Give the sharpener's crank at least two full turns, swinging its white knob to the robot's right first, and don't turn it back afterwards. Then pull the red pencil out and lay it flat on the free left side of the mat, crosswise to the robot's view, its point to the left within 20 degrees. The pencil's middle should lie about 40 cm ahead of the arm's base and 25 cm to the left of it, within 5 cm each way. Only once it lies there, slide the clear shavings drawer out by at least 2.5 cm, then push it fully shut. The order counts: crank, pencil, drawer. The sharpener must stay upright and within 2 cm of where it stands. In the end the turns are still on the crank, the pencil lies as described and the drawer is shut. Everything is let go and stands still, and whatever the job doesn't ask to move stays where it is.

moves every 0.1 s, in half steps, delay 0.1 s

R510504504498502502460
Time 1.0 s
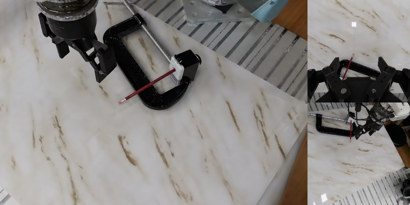C561 R472639343499600498581500442088

R519506509496504501460
R547514522491508505460
R568520529487512506460
R596530543482516509460
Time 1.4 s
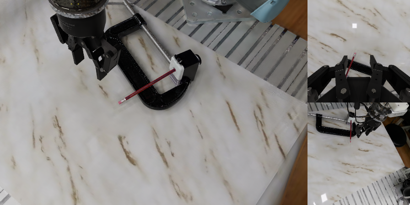C561 R479641347496600493579499438043

R608534547478518509460
R617538553478520511471
R616538550478520513486
R618536551479520515500
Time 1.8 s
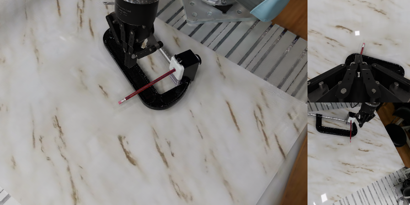C561 R499648355488598481571495430000

R615536552479520515500
R617536553479520515500
R615538552479520515500
R615542552481518517500
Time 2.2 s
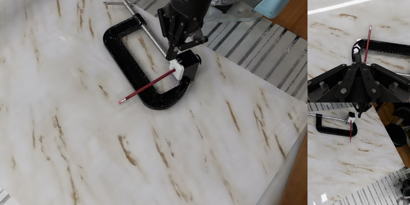C561 R520654365476593471562492422000

R613544552483518516500
R600544546486514514500
R587540540488512512500
R558530527491508509500
